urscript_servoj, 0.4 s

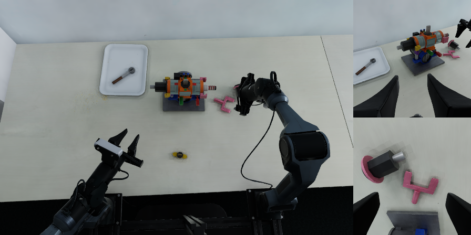R joints 8 107 -68 15 42 100, 397 -234 90, 22 15 -96, -95 26 -18, 86. L joints -36 36 -6 -25 -13 23, 218 176 207, 85 -46 -24, -47 -88 2, 43. Camera -5 42 993, 34 -2 -94, -3 -100 1
servoj([0.1329, 1.8616, -1.1954, 0.2649, 0.7280, 1.7486]) # right
rq_move(36) # right
servoj([-0.6233, 0.6352, -0.0974, -0.4415, -0.2264, 0.4023]) # left
rq_move(145) # left

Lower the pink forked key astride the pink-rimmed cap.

servoj([0.1346, 1.9867, -1.2987, 0.3862, 0.8327, 1.8629]) # right
rq_move(35) # right
servoj([-0.6178, 0.6401, -0.1006, -0.4345, -0.2345, 0.4003]) # left
rq_move(147) # left
